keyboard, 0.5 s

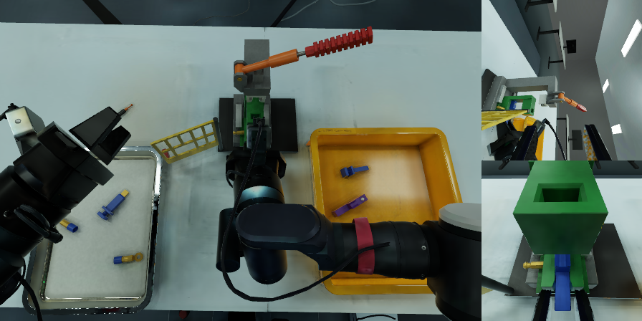R 33 549 191, -1 58 82, 100 0 1, 22. L -174 342 151, 63 10 77, 13 -99 2, 47. Camera 612, 1 96 29, 100 -1 0

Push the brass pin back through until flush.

R> r20 s19 z10
